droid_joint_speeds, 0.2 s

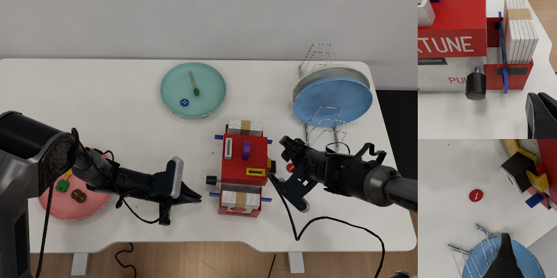R joints 21 89 -30 -65 8 -55, 296 -216 154, 50 6 -86, 56 74 38, 47. L joints -23 127 -40 75 -56 -6, 221 15 86, -7 -85 -53, -100 8 0, 3. Camera -2 1 854, 44 -2 -90, -1 -100 2

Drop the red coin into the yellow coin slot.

[-0.45, 0.05, 0.09, -0.25, -0.66, 0.46, 0.54, 0.00, 0.00, 0.00, 0.00, 0.00, 0.00, 0.97]
